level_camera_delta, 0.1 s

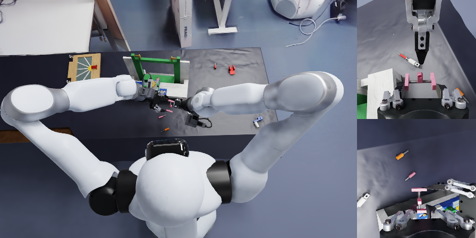R -32 962 413, -44 83 34, -87 -49 9, 19. L -70 1006 436, 54 84 8, -24 24 -94, 59. Camera 1167, -1 94 34, 100 1 0

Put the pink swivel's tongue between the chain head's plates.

R501500514508487501501 L500500500500500500459
